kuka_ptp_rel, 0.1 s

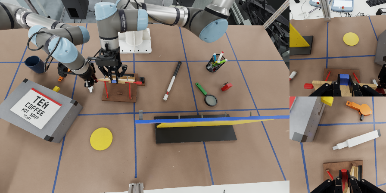R joints 44 -60 103 -103 129 148, 441 -224 145, -20 5 -98, -97 9 20, 16. L joints -25 -154 -84 -83 -85 -69, 486 -103 208, 39 -3 -92, -9 -100 0, 25. Camera 849 3 804, -41 7 -91, 6 100 5

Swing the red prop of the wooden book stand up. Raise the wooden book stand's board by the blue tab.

R: GRIP(56.2)
L: PTP_REL {A1 0.02, A2 -0.09, A3 0.01, A4 0.13, A5 -0.13, A6 0.04}
L: GRIP(44.7)
